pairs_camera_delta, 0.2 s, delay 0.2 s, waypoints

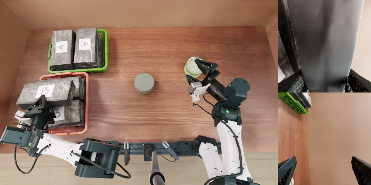R 221 -94 675, -63 -69 35, 13 -54 -83, 88. L -404 38 709, -9 -81 57, -7 -57 -82, 48. Camera 913, -2 -31 -95

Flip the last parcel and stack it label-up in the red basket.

R: position x=+8 y=+3 z=+16 rotation rx=-3.5 ry=-0.7 rz=+2.8 | L: position x=-2 y=+2 z=+0 rotation rx=+1.3 ry=+0.9 rz=+1.8 grip=-44
